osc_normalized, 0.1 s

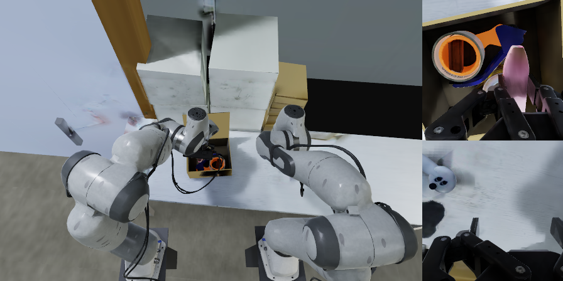R 375 -284 179, 0 0 -100, -11 99 0, 88. L 407 50 119, -1 0 -100, 14 99 0, 30. Camera -94 10 1211, 46 -1 -89, -1 -100 0

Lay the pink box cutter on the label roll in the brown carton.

[0.000, 0.000, 0.000, 0.000, 0.000, 0.000, -1.00, 0.002, 0.001, -0.049, 0.000, 0.000, 0.000, 1.00]
